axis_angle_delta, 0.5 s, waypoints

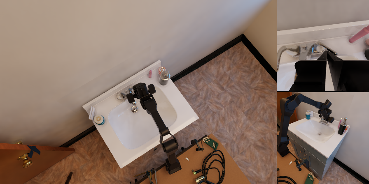R 533 -79 69, 64 -8 -77, -14 -99 -1, 0. Camera 195 135 1475, 22 -14 -96, -54 -84 0

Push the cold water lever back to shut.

position: 2.0 -2.2 -0.2; rotation: -0.03 0.18 -0.98 1.8
